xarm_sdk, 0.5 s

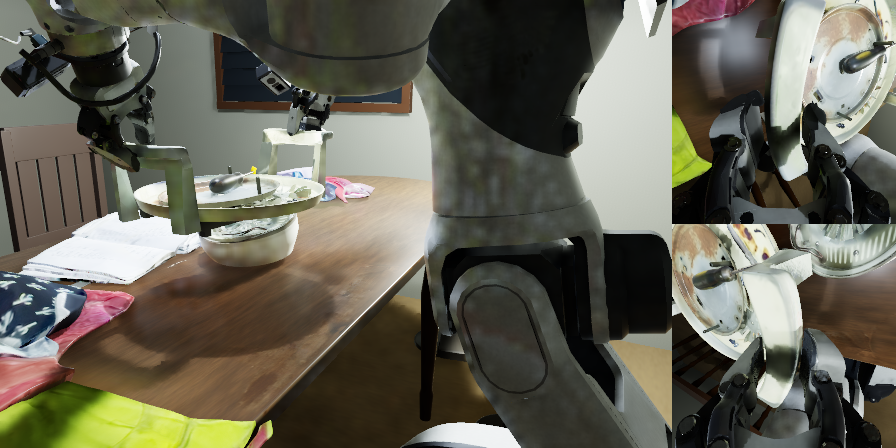R 324 16 255, 19 46 -87, -4 -88 -47, 33. L 337 369 259, 29 -47 -83, -4 -87 48, 31. Camera -191 800 332, 47 -85 -25, -87 -49 0
right.set_servo_cartesian([323.9, 16.2, 255.3, -151.5, -8.6, -7.4])
right.set_gripper_position(231)
left.set_servo_cartesian([336.6, 368.8, 259.3, 149.8, -15.8, 6.4])
left.set_gripper_position(217)

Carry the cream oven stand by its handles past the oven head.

right.set_servo_cartesian([297.3, 112.1, 210.7, -151.3, -9.1, -7.0])
right.set_gripper_position(0)
left.set_servo_cartesian([308.8, 464.6, 212.0, 149.8, -15.6, 7.2])
left.set_gripper_position(0)
